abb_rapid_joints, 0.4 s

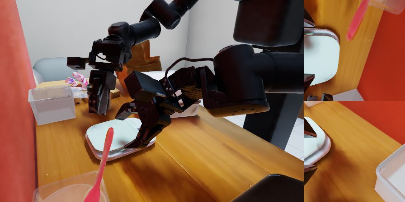R joints -38 -18 41 -56 -120 30 -45, 562 -78 67, 34 42 -84, -53 -65 -54, 47. L joints -21 23 -33 -82 78 34 23, 530 72 69, 60 -43 -67, -3 -85 52, 76. Camera 659 462 341, -42 -81 -41, -89 46 2
T_ROB_R: MoveAbsJ [-38.2,-18.0,41.3,-55.9,-120.1,29.9,-45.0], vmax, fine, tool0;
T_ROB_R: g_MoveTo 47.0;
T_ROB_L: MoveAbsJ [-20.5,23.2,-33.4,-82.1,77.6,34.1,23.1], vmax, fine, tool0;
T_ROB_L: g_MoveTo 76.3;

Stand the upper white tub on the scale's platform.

T_ROB_R: MoveAbsJ [-35.9,-20.3,39.4,-63.2,-122.0,28.7,-49.6], vmax, fine, tool0;
T_ROB_R: g_MoveTo 48.7;
T_ROB_L: MoveAbsJ [-19.1,24.7,-31.8,-87.4,80.2,35.7,27.0], vmax, fine, tool0;
T_ROB_L: g_MoveTo 75.4;
